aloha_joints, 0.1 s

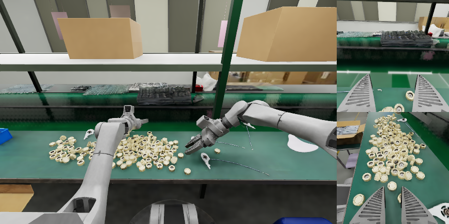R joints -27 -52 -67 -84 32 -24 57, 322 -80 58, 11 66 -74, 99 -17 0, 43. L joints 67 0 0 -101 -1 54 -1, 516 224 125, 90 -2 -43, -1 -100 2, 119. Base. Camera -242 26 576, 89 0 -46, 0 -100 0
[1.175, 0.002, -0.005, -1.766, -0.019, 0.937, -0.012, 0.99, -0.475, -0.903, -1.169, -1.469, 0.552, -0.412, 1.002, 0.35, 0.000, 0.000, 0.000]

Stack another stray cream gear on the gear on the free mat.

[1.175, 0.002, -0.005, -1.766, -0.019, 0.937, -0.012, 0.99, -0.480, -0.890, -1.174, -1.459, 0.551, -0.408, 0.991, 0.37, 0.000, 0.000, 0.000]
